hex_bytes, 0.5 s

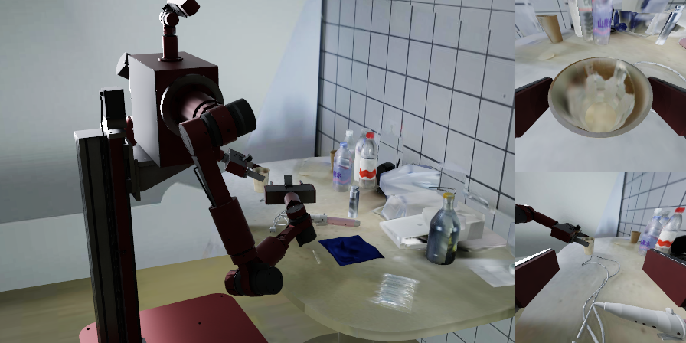R 97 708 1803, -5 10 99, 100 -1 6, 92. L 12 787 2130, 89 44 6, 6 0 -100, 92. Base. Head 0 49. Camera 860, 0 34 94, 100 0 0

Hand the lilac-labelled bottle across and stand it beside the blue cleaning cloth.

800800800800800800000C39856B9A9518A7760009800800803800800
